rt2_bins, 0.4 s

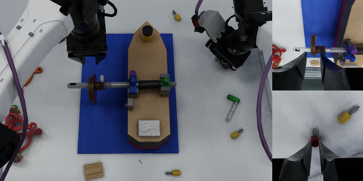R 426 -236 17, 22 25 -94, 81 -58 4, 14. L 355 106 172, 23 2 -97, 4 -100 -1, 25. Camera 4 4 860, 37 0 -93, 2 -100 1

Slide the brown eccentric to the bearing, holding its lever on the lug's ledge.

0 128 128 128 128 128 128 255 127 129 116 127 142 128 180
